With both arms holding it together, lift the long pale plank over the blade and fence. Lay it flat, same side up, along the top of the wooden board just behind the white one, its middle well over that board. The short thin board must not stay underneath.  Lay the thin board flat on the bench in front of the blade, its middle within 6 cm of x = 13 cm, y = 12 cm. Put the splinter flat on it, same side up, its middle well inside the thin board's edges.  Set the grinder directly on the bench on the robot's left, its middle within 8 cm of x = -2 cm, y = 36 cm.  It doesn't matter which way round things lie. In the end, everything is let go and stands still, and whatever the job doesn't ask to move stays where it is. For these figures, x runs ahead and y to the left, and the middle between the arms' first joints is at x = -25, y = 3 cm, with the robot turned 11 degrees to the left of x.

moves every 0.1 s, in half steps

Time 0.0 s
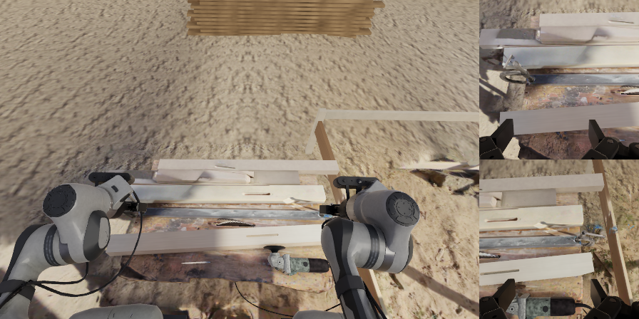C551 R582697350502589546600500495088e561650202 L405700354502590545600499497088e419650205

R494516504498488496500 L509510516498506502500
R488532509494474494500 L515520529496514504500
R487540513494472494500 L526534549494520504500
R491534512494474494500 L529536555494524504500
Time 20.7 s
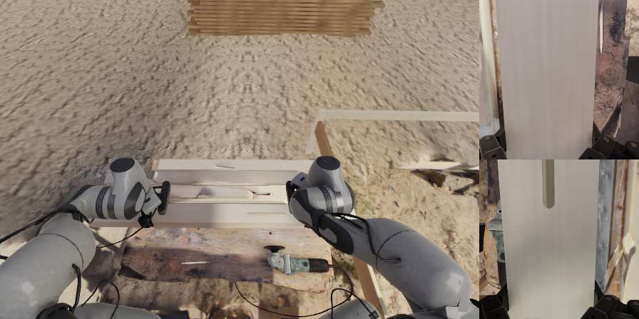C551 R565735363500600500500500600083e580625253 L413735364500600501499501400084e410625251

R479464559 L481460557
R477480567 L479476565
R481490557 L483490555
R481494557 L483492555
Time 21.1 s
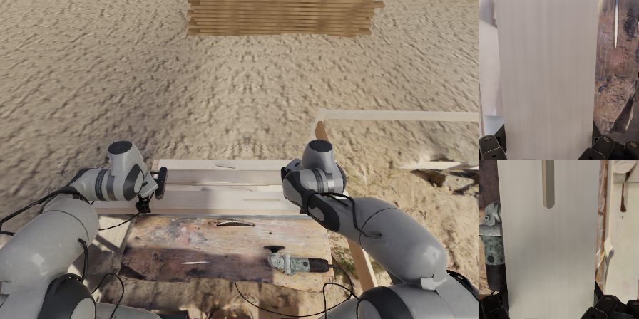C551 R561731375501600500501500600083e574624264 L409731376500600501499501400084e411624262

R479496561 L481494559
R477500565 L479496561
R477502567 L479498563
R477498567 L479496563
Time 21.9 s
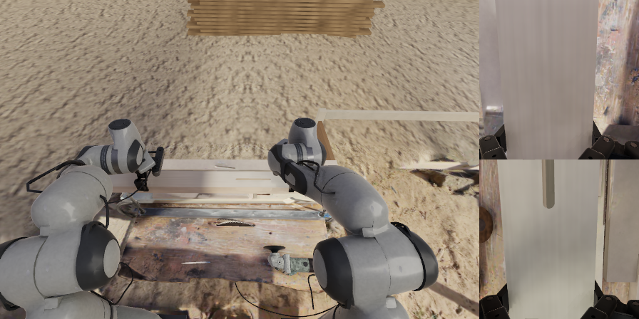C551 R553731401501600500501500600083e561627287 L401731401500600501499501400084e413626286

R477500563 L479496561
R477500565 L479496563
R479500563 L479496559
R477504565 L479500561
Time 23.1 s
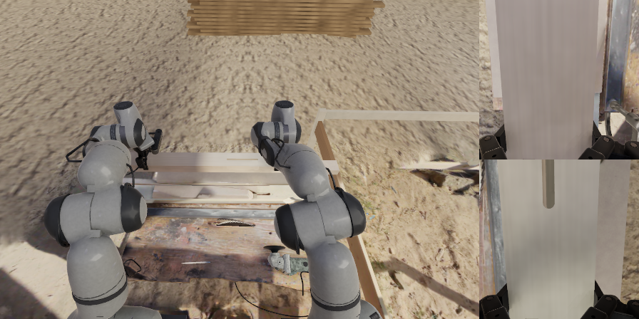C551 R542742435501600499501501600083e548649318 L390742436500600500499500400084e413644320

R488558535 L488552533
R489562529 L491556524
R491560522 L493554518
R493564520 L493558518
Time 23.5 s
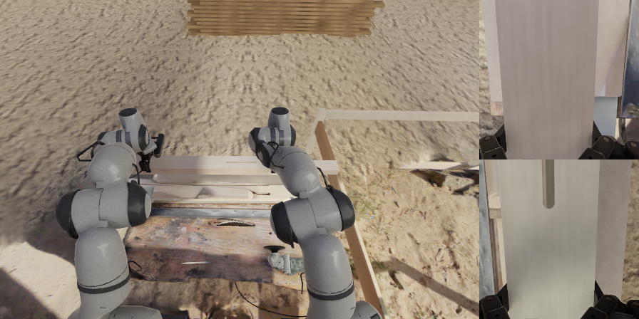C551 R541754440501600499501501600083e547657325 L389755441500600500499500400084e412652327

R493564518 L493558516
R493558514 L495550512
R495558512 L494552510
R494556508 L496548506
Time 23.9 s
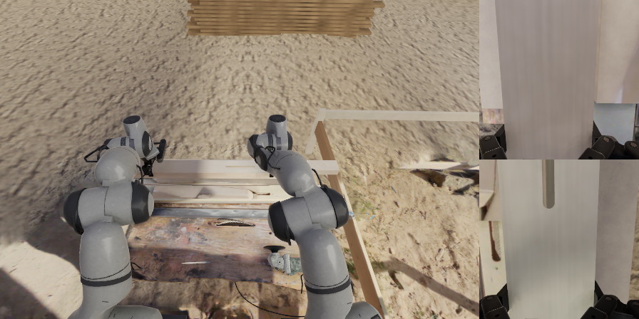C551 R540766442501600499501501600083e546662328 L388767443500600500499500400084e411657332

R496540506 L496532504
R496536506 L498528504
R496530504 L498524502
R498528502 L498520500
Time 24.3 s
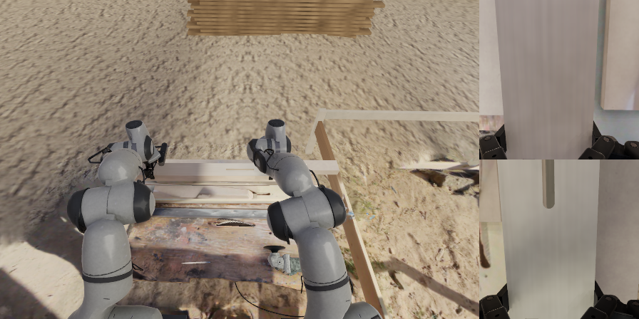C551 R540771443501600499501501600083e546665330 L388772443500600500499500400084e411660334

R498530502 L498524500
R498524502 L498516500
R496520500 L498512500
R496522502 L498514500
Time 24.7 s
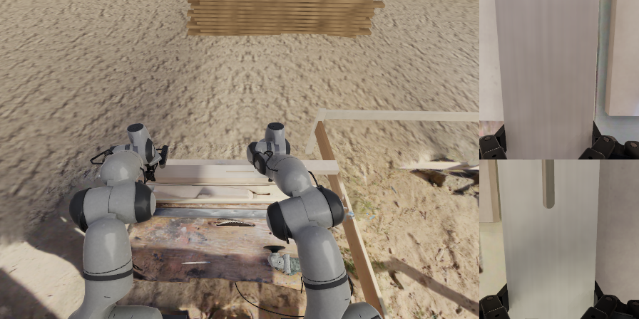C551 R540776443501600499500501600083e546667331 L388777443500600500499500400084e411662335

R498520502 L498512500
R498518502 L498510500
R498516502 L500510500
R498516502 L498510500
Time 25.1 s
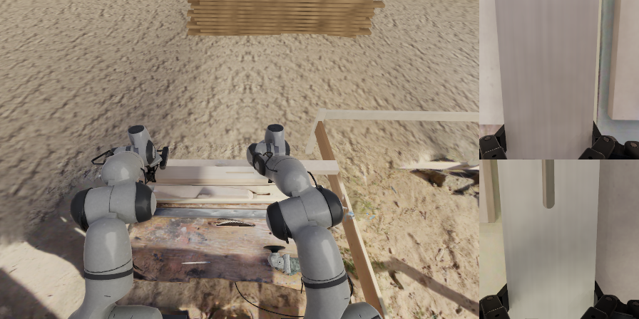C551 R540779443501600499500501600083e546668332 L388780443500600500499500400084e411663336

R498516500 L498510500
R498516502 L498508500
R498510500 L498506500
R498510500 L498506500
R498510500 L498506500
R498510500 L498506500
R498510500 L498506500
R498510500 L498506500
R498510500 L498506500
R498508500 L498506500
R498508500 L498506498
R498508500 L498506498
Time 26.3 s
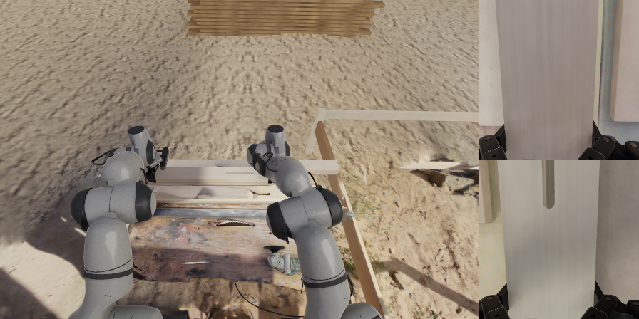C551 R540780443501600500501500600083e546669332 L388780444500600501499501400084e411664336

R498508500500500502514 L498506498498500500514
R498508500500500502505 L498504498498500500505
R498508500500500500505 L498504498498500500505
R500508502 L498504496
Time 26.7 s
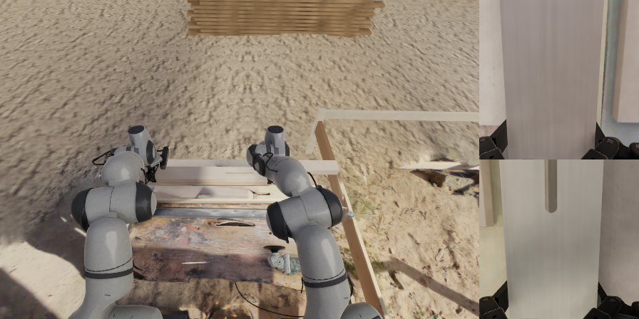C551 R539781442500600499500501600088e546669332 L388781444500600501500501400089e411664336

R506484504 L500484492
R506462502 L502464496
R506434494 L513450489
R508422490 L523452485
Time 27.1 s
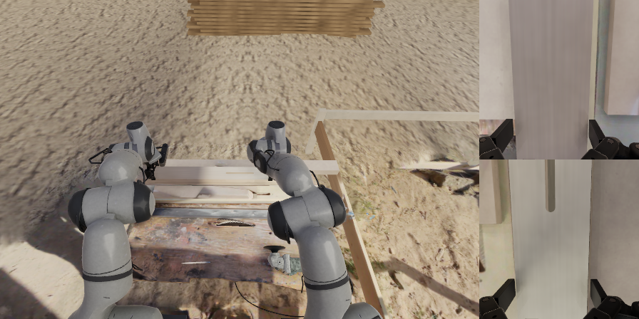C551 R540771443500600500500500600088e547665330 L389773443501600500500500400089e411660334

R519426481 L541470478
R527438475 L551482473
R525462477 L541492476
R529470473 L543496478
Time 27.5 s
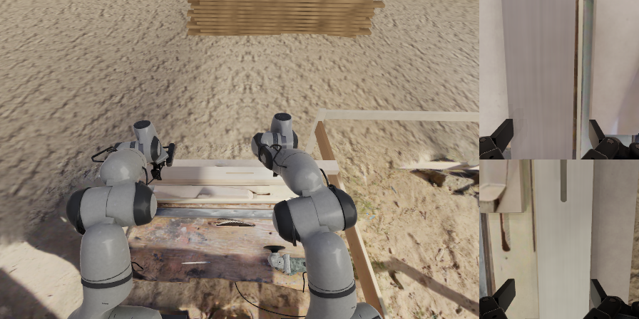C551 R544760439500600500501500600088e549657325 L398770440501600500500500400089e414655330

R536474466 L551498473
R544468462 L567500471
R548472458 L567500469
R550482456 L561500469
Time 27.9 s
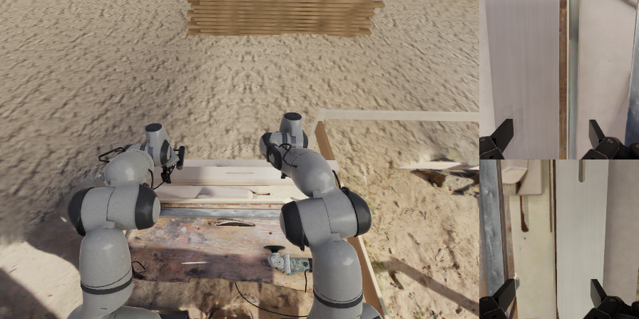C551 R553753431500600499501501600088e552648318 L413769434501600500500500400089e419651326

R552488453 L559500469
R531492472 L535498482
R531490470 L535498482
R538488464 L543500476
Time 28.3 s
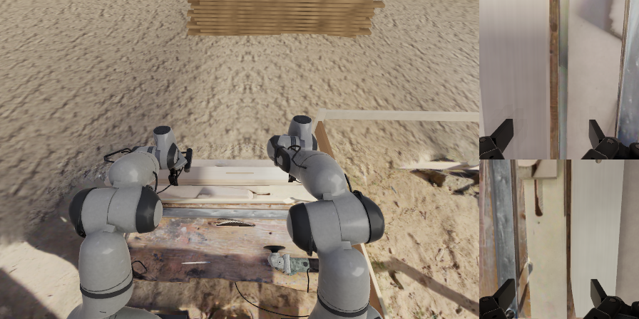C551 R561751424500600499501501600088e555642313 L422769431501600500500500400089e422648324

R556482451 L567500469
R532486468 L541500480
R529492473 L531500482
R536494466 L541500478
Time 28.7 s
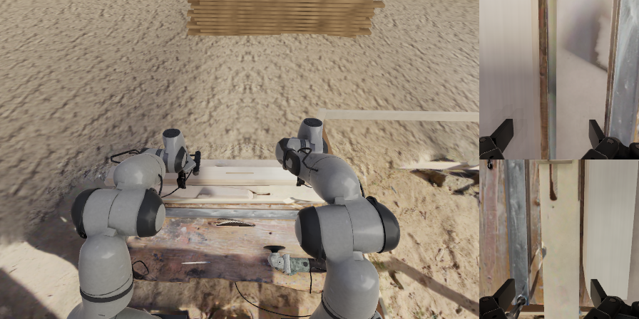C551 R569748417501600499501501600088e559637306 L433769427501600500500500400089e425646321

R554484453 L565500471
R552478451 L565500471
R542484460 L549500474
R529494475 L531498480
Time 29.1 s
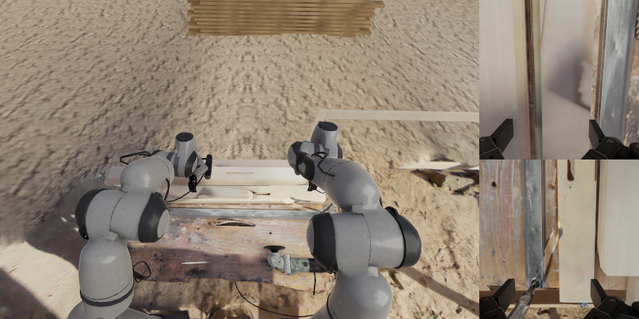C551 R578744409500600499501501600088e563632299 L445769422501600500500500400089e428644319

R525494479 L527498485
R523494479 L523500487
R523494479 L525502485
R519494483 L519502487
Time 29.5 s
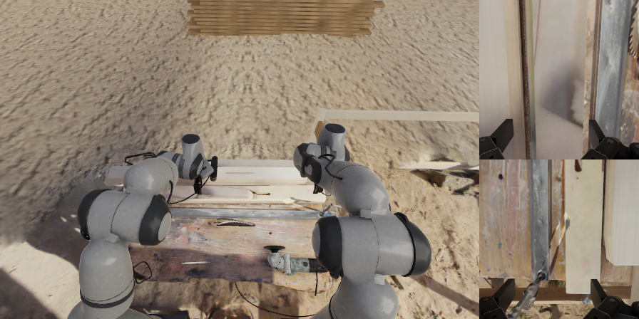C551 R584742404500600500501500600088e565631295 L452769419501600500500500400089e430644318

R513496487 L513500489
R513498489 L510500492
R511498489 L512500491
R511498489 L508504492
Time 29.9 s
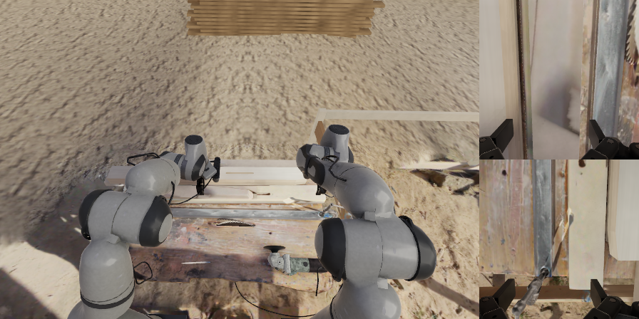C551 R586742402500600499501501600088e566630294 L455770418501600500500500400089e431643317

R511496489 L508506492
R511496489 L508506494
R508498492 L506504496
R502500496
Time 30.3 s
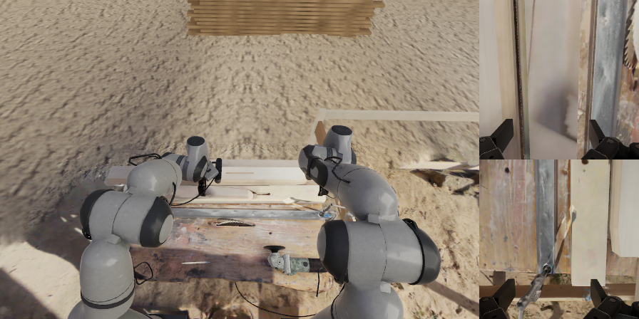C551 R587741401500600500501500600088e566629292 L457770417501600500500500400089e432643317

L496502498
L496502498
L496502498
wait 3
L500506500500500500494
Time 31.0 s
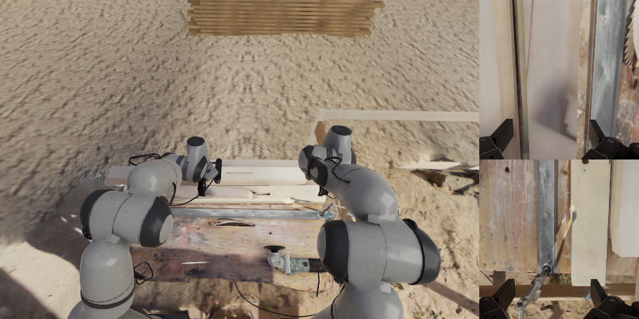C551 R587741401500600500500500600088e566629292 L456771417500600500500500400089e432643317

L502514502500500500494
L502520502500500500495
L502522502
L502520502
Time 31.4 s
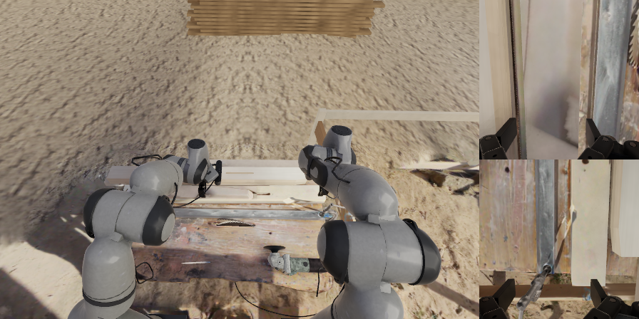C551 R587741401501600500500500600088e566629292 L456775417500600500499500400083e432645319

L502520500
L502520500
L502520500
L502520500
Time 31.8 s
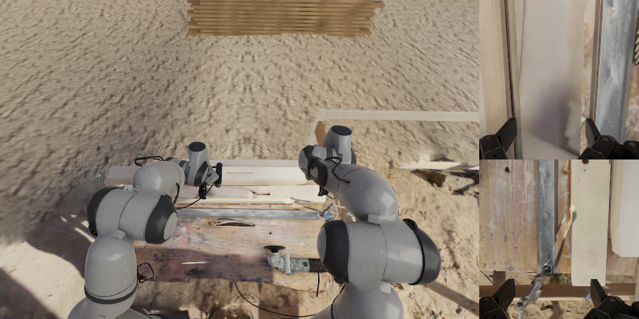C551 R587741401501600500500500600088e566629292 L456779417500600500499500400082e433647320

L502520500
L502512502500500500460
L502502502500500500460
L502498502500500500460
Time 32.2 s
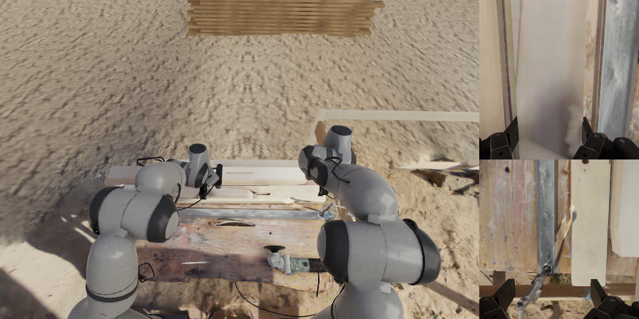C551 R587741401501600500500500600088e566629292 L456781417500600500499500400071e433648321

L502498500500500500460
L502490500500500500460
L502482500500500500460
L500466498
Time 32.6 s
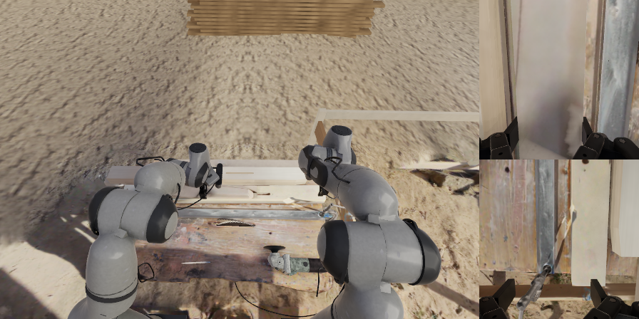C551 R587741401501600500500500600088e566629292 L456779418500600500499500400071e433647321

L500454498
L500470498
L500490498
L500506498
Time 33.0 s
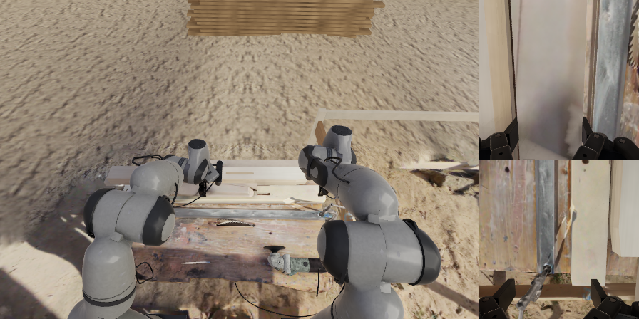C551 R587741401501600500500500600088e566629292 L456775417499600500499500400071e432645319

hold
L500496502
hold
hold
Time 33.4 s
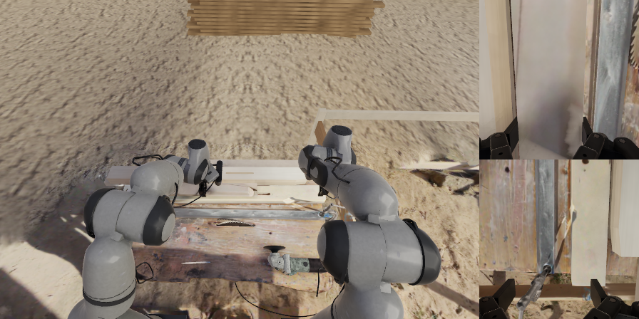C551 R587741401501600500500500600088e566629292 L456775417499600500499500400071e432645319

hold
hold
L511500483
L521500469
L532502450
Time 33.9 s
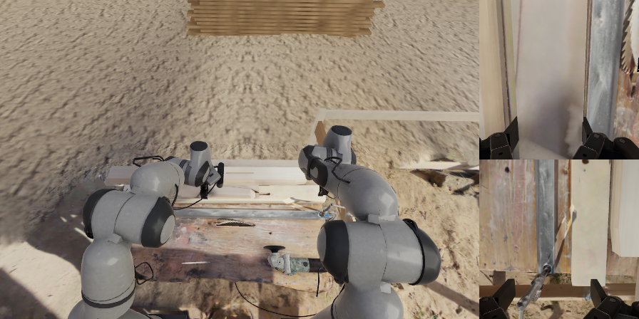C551 R587741401501600500500500600088e566629292 L459775413500600499499499400071e433644317

L535502444502502500490
L528502455
L528502455
L532502450
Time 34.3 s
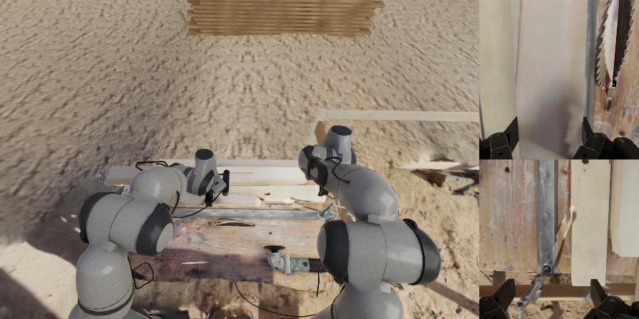C551 R587741401501600500500500600088e566629292 L466775403500600500498500400071e434640312

L539504440
L524502465
L518502467500502500490
L526502457
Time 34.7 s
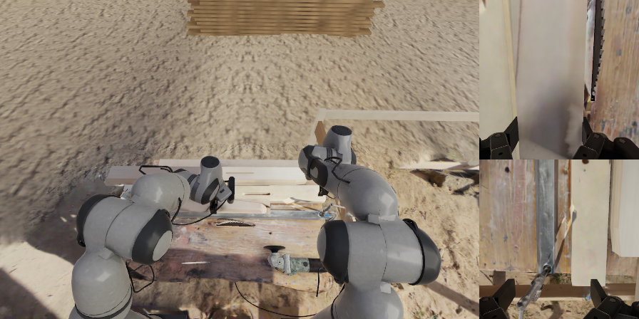C551 R587741401501600500500500600088e566629292 L472776393500600500498499400071e435637307

L541502436
L526500463
L517502469
L524504461
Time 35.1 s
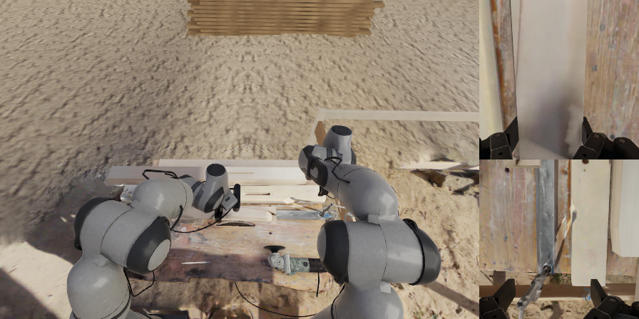C551 R587741401501600500500500600088e566629292 L478776384500600499497499400071e435635303

L543504436502502500490
L528500461
L517500469
L522502461
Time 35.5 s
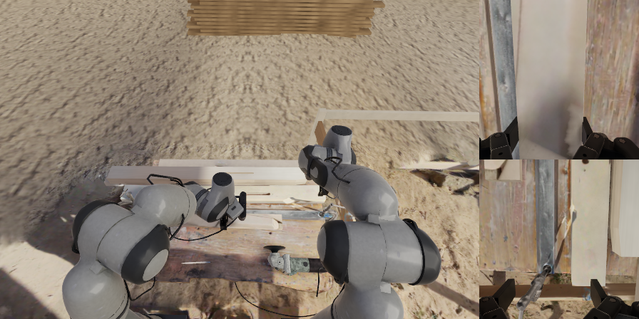C551 R587741401501600500500500600088e566629292 L484776375500600500497500400071e436634299

L537504444
L536512450
L522520465
L515536473
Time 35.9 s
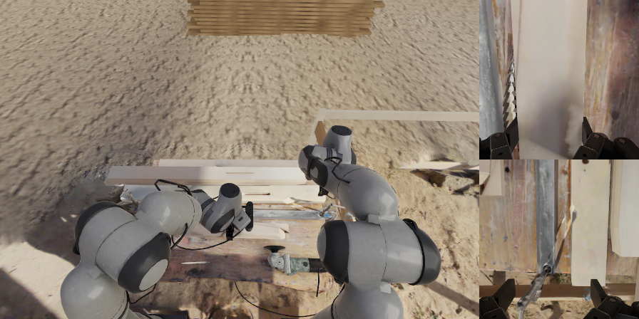C551 R587741401501600500500500600088e566629292 L491779365500600500496500400071e438633297

L515542479
L506530496
L502524502
L500522504
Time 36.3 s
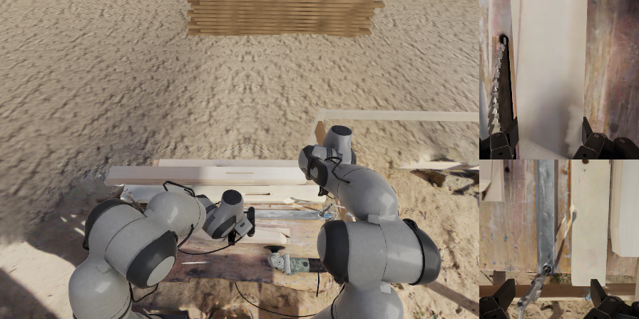C551 R587741401501600500500500600088e566629292 L492785363500600500496500400071e441635300

L500522502
L502520504
L502514504
L500514502
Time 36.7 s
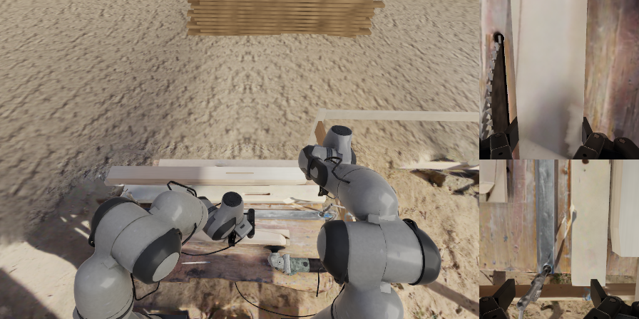C551 R587741401501600500500500600088e566629292 L492789363500600500496500400071e442637302

L500516502
L500514502
L500510502
L500510502
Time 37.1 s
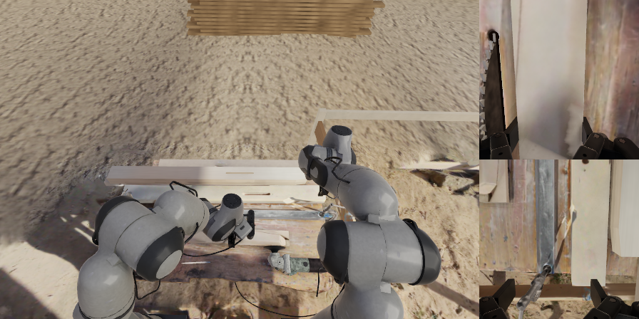C551 R587741401501600500500500600088e566629292 L492791363500600500496500400071e443638304

L500510504
L500512504
L502512502
L502506502
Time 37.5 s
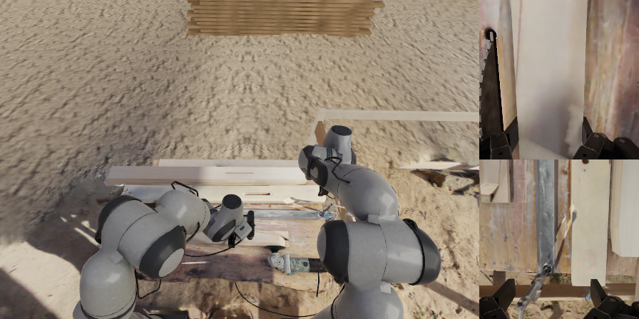C551 R587741401501600500500500600088e566629292 L492793363500600500496500400071e444639305

hold
L500502502500502500514
L500502502500502500513
L500502502500500500513
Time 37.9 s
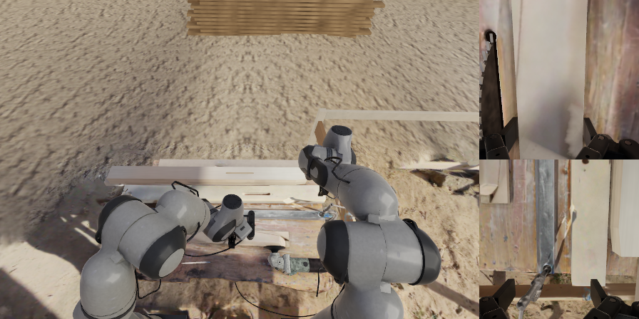C551 R587741401501600500500500600088e566629292 L492793363500600500496500400081e444639305

L498502502500500500506
hold
hold
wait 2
L500482498500500500505
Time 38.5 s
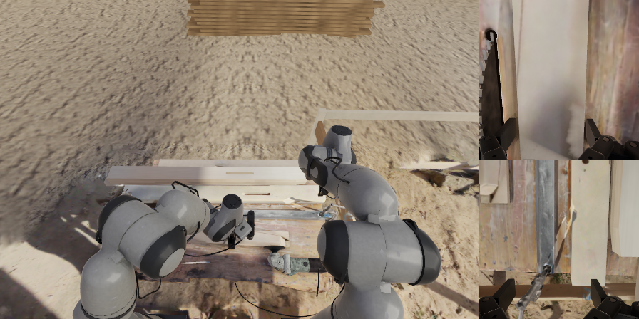C551 R587741401501600500500500600088e566629292 L492793363500600500496500400084e444639304

L500464498500500500505
L487450489500500500505
L475450481
L456468468
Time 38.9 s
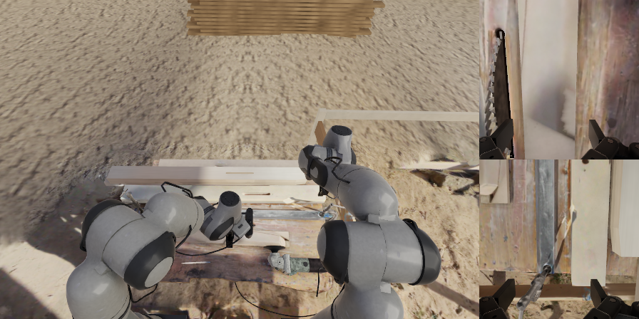C551 R587741401501600500500500600088e566629292 L489784361500600501496501400088e439634298

L446478463498498500500
L463490472
L463494474500498498500
L454500466500496500500
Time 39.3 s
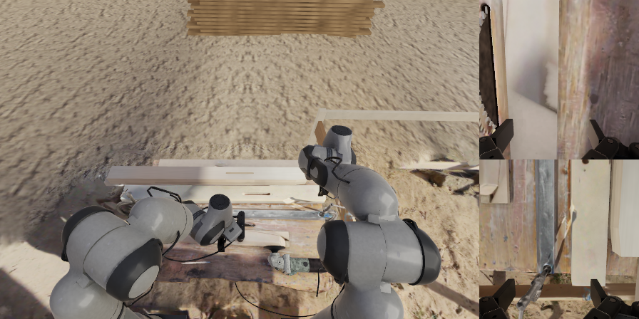C551 R587741401501600500500500600088e566629292 L480782355500600500498500400088e434630292

L438500455
L440496459502496500500
L442496461
L444498465500496500500
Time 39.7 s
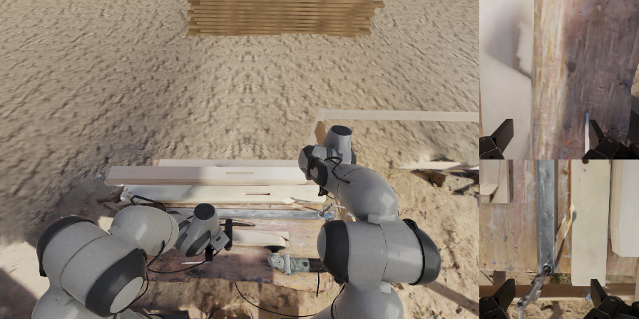C551 R587741401501600500500500600088e566629292 L468782346500600500501500400088e428627285

L444498465
L450498466500498498500
L465498476
L471498479502498500500
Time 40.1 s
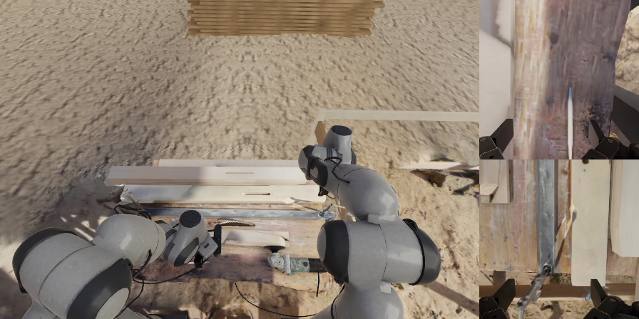C551 R587741401501600500500500600088e566629292 L459782340500600500502500400088e423625279

L475500483
L473500483
L477500487
L482500491
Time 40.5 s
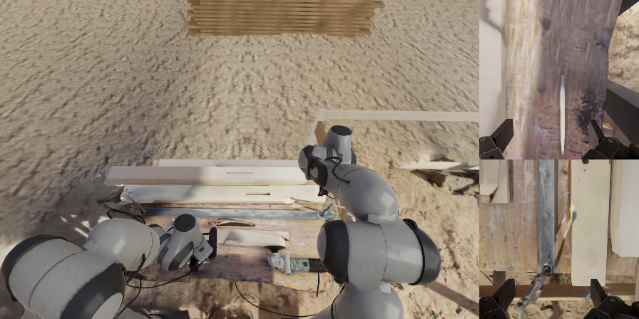C551 R587741401501600500500500600088e566629292 L454782337500600500503500400088e421624277

L486500491
L486498493
L486500493
L486504493
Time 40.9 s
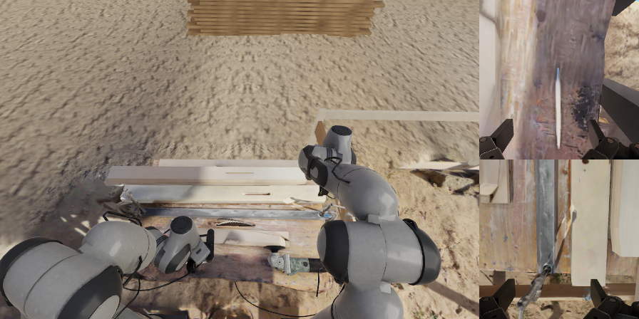C551 R587741401501600500500500600088e566629292 L452782335500600500503500400088e420624275

L488506493
L494504496
hold
hold
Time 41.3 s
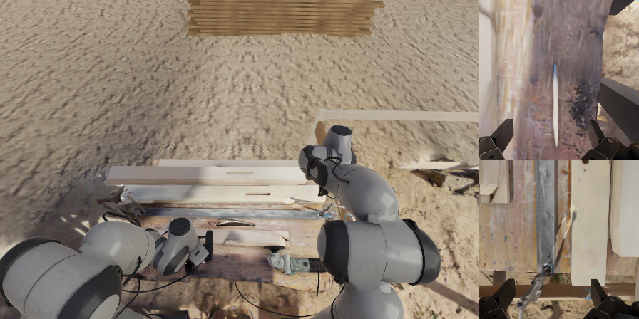C551 R587741401501600500500500600088e566629292 L451783335500600500503500400088e420624275

hold
L502504500500498500460
L506508498500498500460
L512510495500498500460
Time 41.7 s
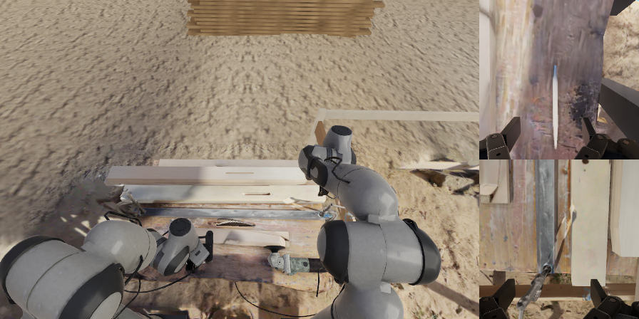C551 R587741401501600500500500600088e566629292 L451784334500600500504500400070e421624277

L512508495500500500460
L508510498500500500460
L502512500500500500468
L500510500500500500478
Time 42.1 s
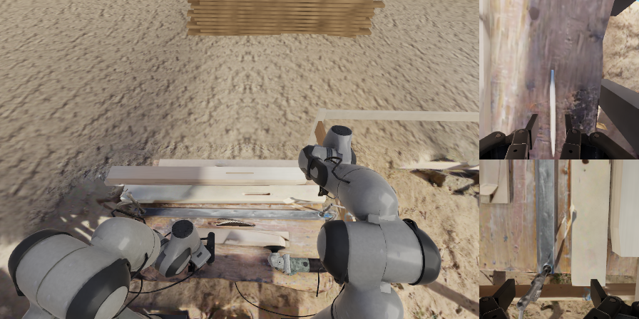C551 R587741401501600500500500600088e566629292 L452786334500600500504500400035e423625279

L500510500500500500488
L500510500
L500510500
L500510502
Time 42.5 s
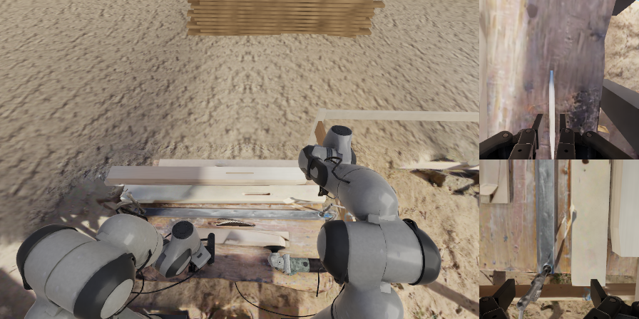C551 R587741401501600500500500600088e566629292 L452788334500600500503500400023e424626282

L500510500
L500510500
L500510500
L500512502
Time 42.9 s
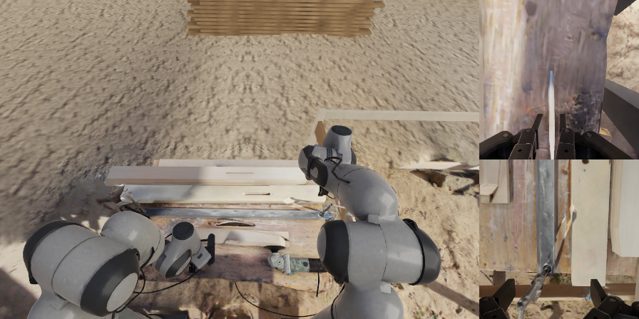C551 R587741401501600500500500600088e566629292 L452790334500600500503500400023e426626285

L500510500
L500508502
L500504502
L500506500
